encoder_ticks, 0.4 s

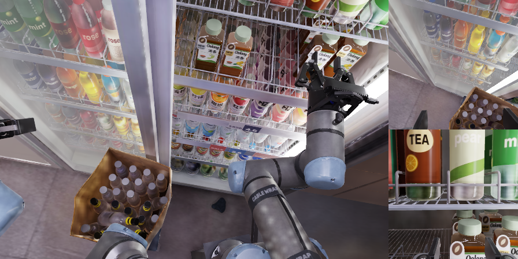R joints -95 -75 -141 36 72 -1, 441 -469 174, 92 -39 1, -39 -92 0, 55. L joints -44 -54 -110 -85 69 41, 379 278 139, 49 -1 -87, 1 -100 1, 88. Camera 85 -12 695, 38 -16 -91, -19 -98 9
972,1197,445,2461,2868,2041,55,1548,1436,791,1081,2836,2515,88

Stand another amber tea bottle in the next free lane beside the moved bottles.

932,1190,455,2450,2912,2045,55,1548,1436,791,1081,2836,2515,88
